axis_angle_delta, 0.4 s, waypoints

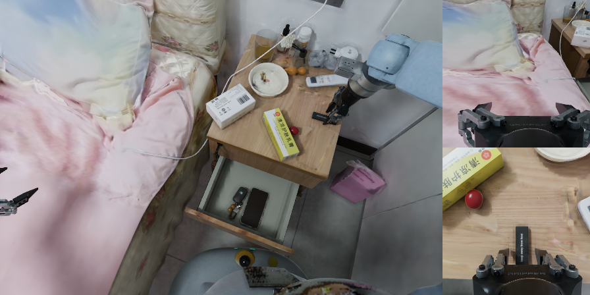R 559 -240 17, 4 13 -99, 95 -30 0, 44. L 299 572 138, 70 -40 -59, -48 -88 2, 104. Camera 122 79 807, 38 1 -93, 3 -100 0

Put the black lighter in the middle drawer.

right position: 0.0 0.0 -0.4; rotation: 0.15 -0.56 -0.81 0.5; gripper: 0.0
